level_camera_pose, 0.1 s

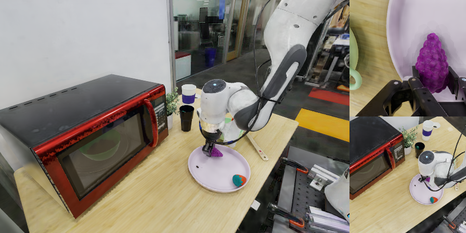R 159 530 561, 11 97 20, -49 22 -84, 41. Camera 554, 0 53 85, 100 0 0
R540633390511597520451522416041

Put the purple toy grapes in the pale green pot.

R540633390511597520451523416001
